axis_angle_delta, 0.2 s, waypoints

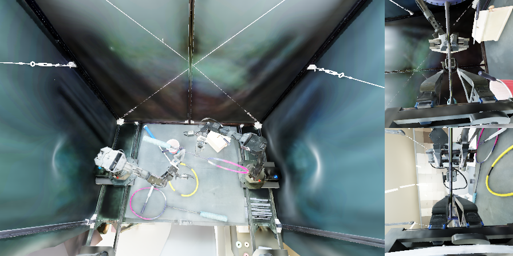R 55 -52 282, -91 40 -7, 9 3 -100, 5. L 80 25 286, 80 -59 9, 12 1 -99, 32. Camera -234 -14 1242, 45 -1 -89, 2 -100 2

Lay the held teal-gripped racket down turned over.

right position: 0.0 0.0 0.0; gripper: 0.0
left position: -2.2 1.9 -0.4; rotation: -0.06 0.69 0.73 1.1; gripper: 3.2
